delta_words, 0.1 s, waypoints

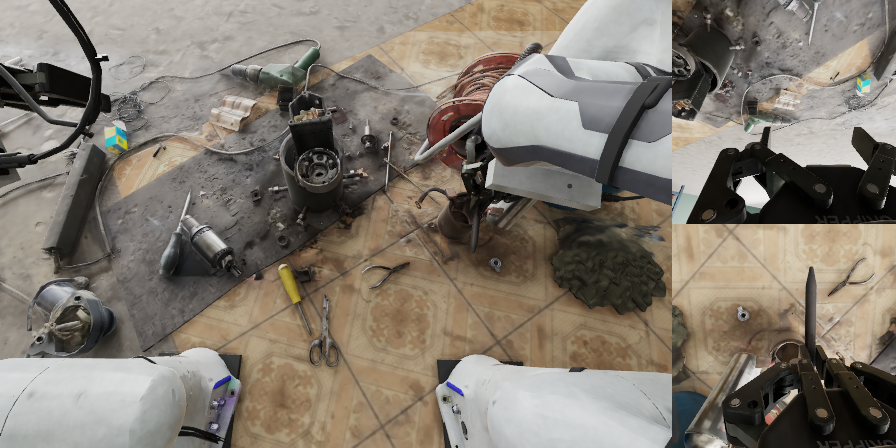R 258 517 254, -6 99 -15, -97 -2 24, 12. L -338 302 291, 3 86 50, -100 2 3, 88. Camera 705, -1 92 38, 100 1 0

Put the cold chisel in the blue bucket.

R right 87 up 50 away 57 tipaway 1 cw 1 tipright 2 close 12
